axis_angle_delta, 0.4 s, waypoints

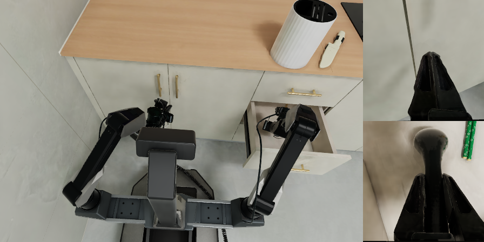R 404 -496 -143, 55 -18 -81, -31 -95 -1, 22. L 457 34 -76, 88 -39 -28, -41 -91 0, 0. Camera -172 -39 797, 53 1 -85, 5 -100 2

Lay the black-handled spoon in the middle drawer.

right position: 1.4 -0.6 -2.8; rotation: -0.25 -0.88 0.40 1.4; gripper: 0.0
left position: 0.0 0.0 0.0
